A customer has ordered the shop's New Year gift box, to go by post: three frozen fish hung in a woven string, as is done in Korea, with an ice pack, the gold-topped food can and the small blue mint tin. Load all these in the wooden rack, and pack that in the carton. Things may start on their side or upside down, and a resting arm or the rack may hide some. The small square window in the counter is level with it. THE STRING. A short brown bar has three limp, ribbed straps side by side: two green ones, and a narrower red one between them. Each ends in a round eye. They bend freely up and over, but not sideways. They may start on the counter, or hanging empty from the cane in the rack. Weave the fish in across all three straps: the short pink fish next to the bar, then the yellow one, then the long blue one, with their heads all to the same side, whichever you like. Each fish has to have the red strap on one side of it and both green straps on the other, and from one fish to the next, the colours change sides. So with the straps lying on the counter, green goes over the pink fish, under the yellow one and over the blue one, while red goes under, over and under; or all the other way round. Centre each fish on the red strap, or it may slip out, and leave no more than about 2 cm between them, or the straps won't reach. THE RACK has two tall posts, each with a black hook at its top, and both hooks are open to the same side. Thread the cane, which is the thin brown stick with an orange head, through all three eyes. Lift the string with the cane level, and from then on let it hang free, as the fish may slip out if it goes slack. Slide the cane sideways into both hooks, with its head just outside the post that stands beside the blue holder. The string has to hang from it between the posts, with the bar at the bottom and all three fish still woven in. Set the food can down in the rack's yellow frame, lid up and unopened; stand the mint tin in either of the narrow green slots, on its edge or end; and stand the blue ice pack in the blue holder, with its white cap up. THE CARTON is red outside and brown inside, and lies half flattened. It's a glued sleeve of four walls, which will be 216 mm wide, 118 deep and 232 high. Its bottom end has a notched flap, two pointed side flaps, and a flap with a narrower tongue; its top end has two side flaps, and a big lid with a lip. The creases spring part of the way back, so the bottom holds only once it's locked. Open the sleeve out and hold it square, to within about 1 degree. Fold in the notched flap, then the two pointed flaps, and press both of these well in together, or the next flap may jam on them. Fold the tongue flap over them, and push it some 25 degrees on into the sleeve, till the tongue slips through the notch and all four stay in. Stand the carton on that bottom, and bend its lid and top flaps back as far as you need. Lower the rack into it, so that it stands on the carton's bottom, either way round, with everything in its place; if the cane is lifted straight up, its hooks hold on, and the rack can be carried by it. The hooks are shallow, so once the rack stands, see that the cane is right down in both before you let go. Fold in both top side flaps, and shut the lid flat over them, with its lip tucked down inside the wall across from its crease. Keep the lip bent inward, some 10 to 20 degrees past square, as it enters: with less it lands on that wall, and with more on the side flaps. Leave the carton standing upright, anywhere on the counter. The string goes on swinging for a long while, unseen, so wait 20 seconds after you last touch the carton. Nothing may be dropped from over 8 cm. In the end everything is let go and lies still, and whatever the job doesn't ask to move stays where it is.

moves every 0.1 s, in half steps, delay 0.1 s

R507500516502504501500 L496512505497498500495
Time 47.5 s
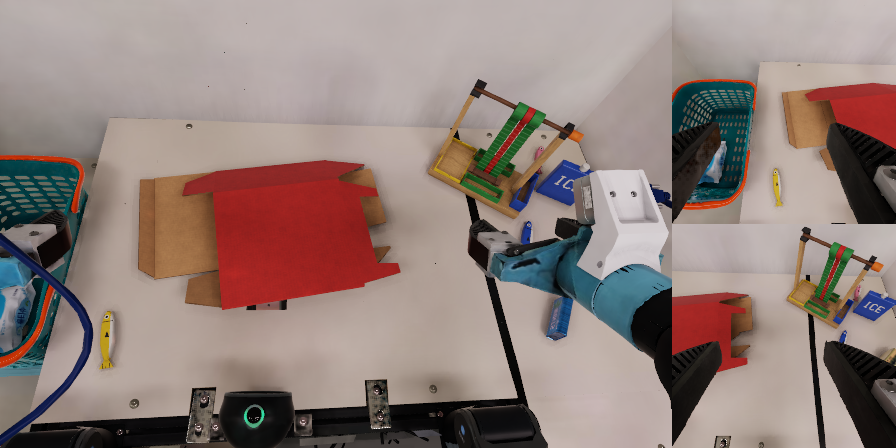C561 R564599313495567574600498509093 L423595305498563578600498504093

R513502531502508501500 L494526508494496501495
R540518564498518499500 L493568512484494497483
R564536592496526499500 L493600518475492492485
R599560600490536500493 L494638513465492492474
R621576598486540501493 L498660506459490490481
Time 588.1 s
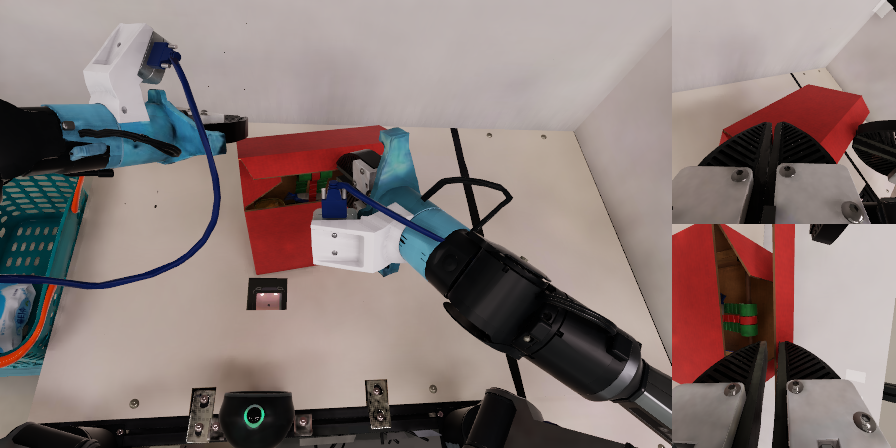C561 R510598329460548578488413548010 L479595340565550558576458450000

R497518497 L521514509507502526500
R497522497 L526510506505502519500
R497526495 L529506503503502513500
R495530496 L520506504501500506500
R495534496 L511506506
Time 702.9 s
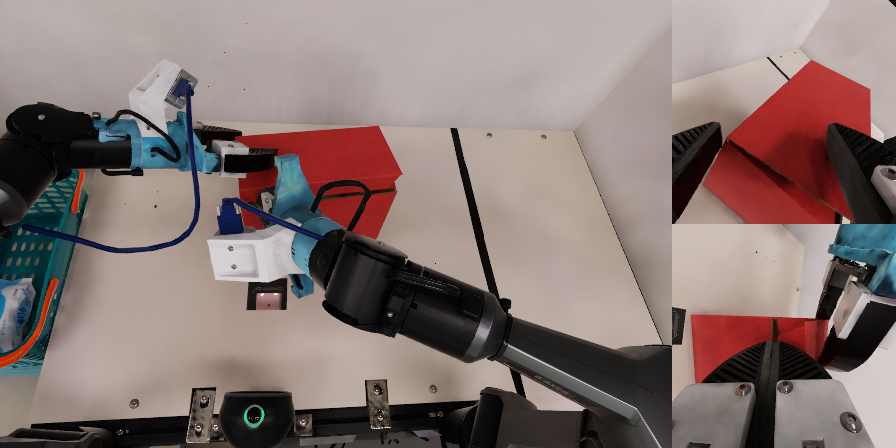C561 R485614324459565564484425564000 L482615348583541538555451433090

R497496497 L500514500
R497496497 L499512502
R498496496 L500512500
R498496496 L500512500
R497496497 L499512502
R497496497 L500514500
R498496496 L499514502
R498496496 L500514503
R498498496 L500516503
R498498496 L500518503
R498498496 L499518502
R497496495 L499520502
R497494495 L499520502
R497494495 L499520502
R497494495 L499520502
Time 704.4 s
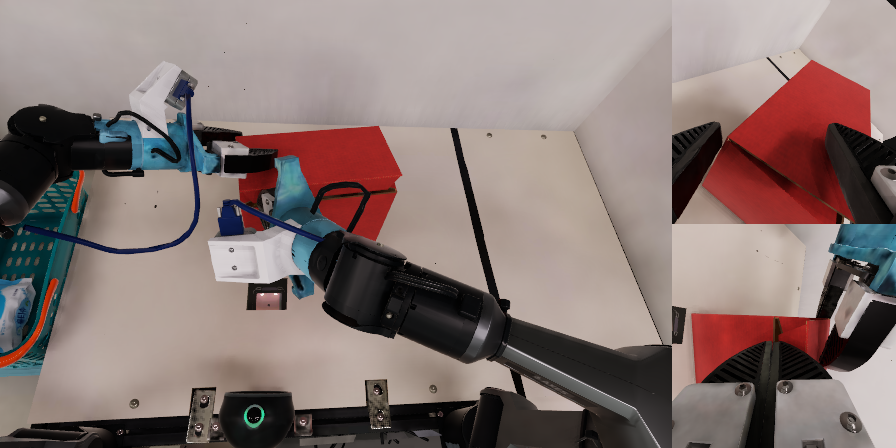C561 R485614324459565564483425564000 L482615348583541538555450433090

R497494495 L499520502
R497494495 L499518502
R498494496 L499518502
R497492497 L499518502
R497492497 L499516502
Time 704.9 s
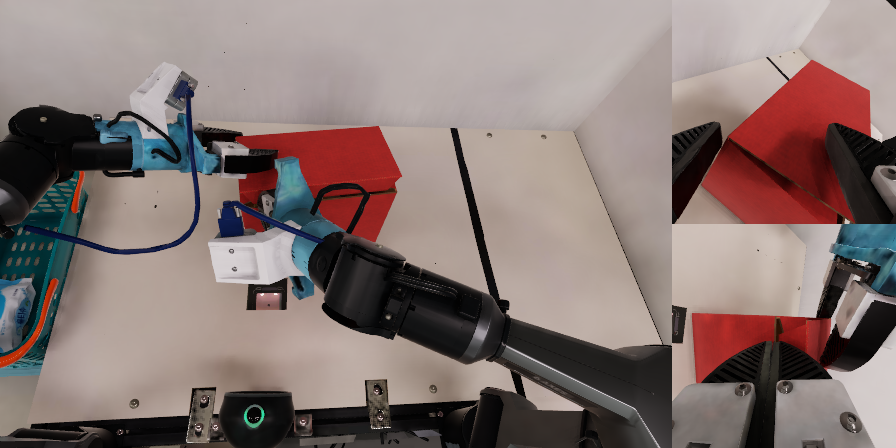C561 R485615324459565564483425564000 L482615348583541537555450433090

R497492497 L499516502
R497492497 L499516502
R497492497 L499516502
R497492497 L499516502
R497492497 L499516502
R497492497 L499516502
R497492497 L499516502
R497492497 L499516502
R497494497 L499516502
R497494497 L499516502
R497494497 L499516502
R497496497 L499516502
R497496497 L499516502
R497496497 L499516502
R497496497 L499516502
R497496497 L499516502
R497496497 L499516502
R496498499 L499516502
R496498499 L499516502
L499514502
L499516502
L499516502
R497498497 L499514502
L499516502
L499516502
L499516502
L497516503
L499518504
L499520504
L496522505
L496522505
L496522505
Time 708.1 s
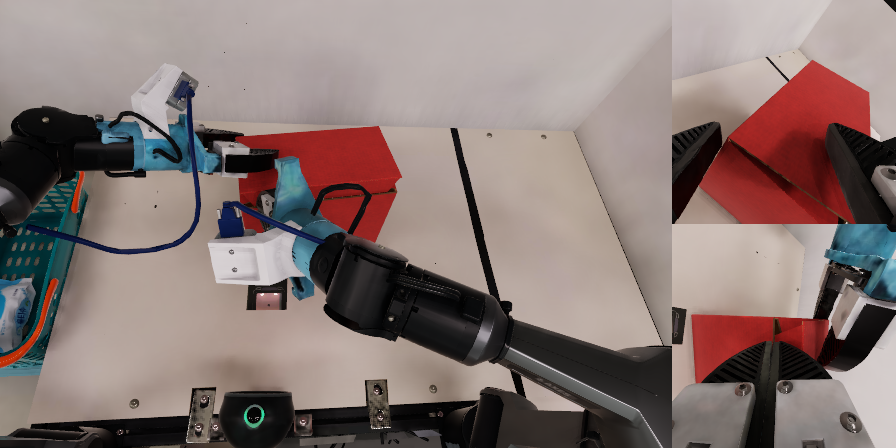C561 R485614324458564564483425564000 L482616349584540537554448434090

L495522503
L495522503
L495522503
L495522503498500506500
L495522503499500507500
L495520503
L495520503
L495520503
L495520503
L495522503
L495520503
L495520503
L495520503
L495520503
L495520503
L495520503
L495520503
L495520503
L495520503
L495520503
L495520503
L495520503
L495520503
L495520503
L495520503
L495520503
L495520503
L495520503
L495520503
R503500500 L495520503
R504500495 L495520503
R505500491 L495520503
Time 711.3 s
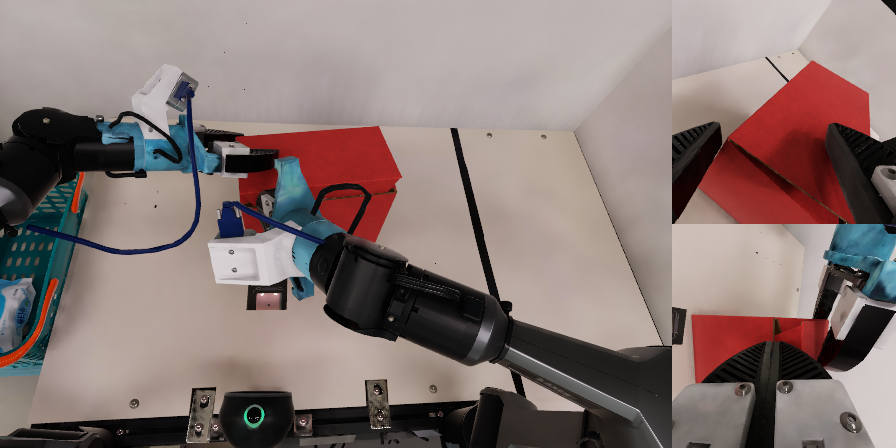C561 R485614324458564564483425564000 L482616349584540537554448434090

R506500489 L495520503
R507504485500502497500 L495520503
R511506481 L495520503
R516506477497504495500 L496520505
R519500471494504495500 L496522505
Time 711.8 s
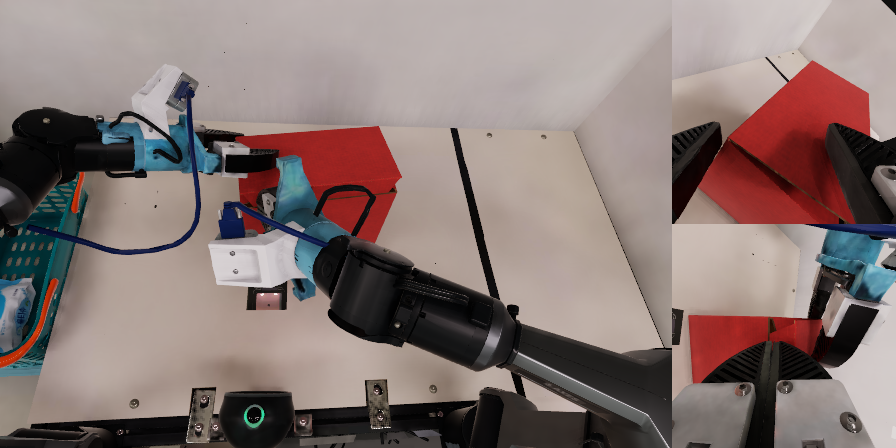C561 R485612323458562566484424563000 L482616349584540537554448434090

R520494467494504495500 L496522505
R511488465497502497500 L496524505
R504486467497500500500 L496524505
R502494476 L495524506
R504502485 L493516505
